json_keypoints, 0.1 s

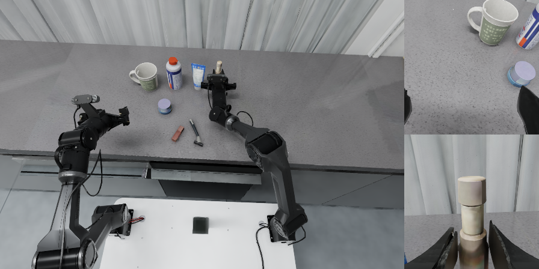R 580 -52 102, 100 2 1, 2 -100 -1, 27. L 295 312 182, 79 4 -61, 12 -99 10, 95. Camera -109 8 795, 48 0 -88, 3 -100 2
{"right": {"points": [459.6, -54.6, 99.9, 579.0, -28.2, 101.9, 580.1, -75.2, 101.2]}, "left": {"points": [199.8, 307.6, 254.4, 302.1, 255.1, 187.5, 288.1, 368.9, 175.9]}}

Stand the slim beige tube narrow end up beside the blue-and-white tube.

{"right": {"points": [460.5, -53.1, 79.7, 580.2, -39.9, 79.9, 580.7, -59.9, 79.8]}, "left": {"points": [200.6, 306.6, 254.3, 302.7, 253.5, 187.2, 287.6, 367.4, 173.9]}}
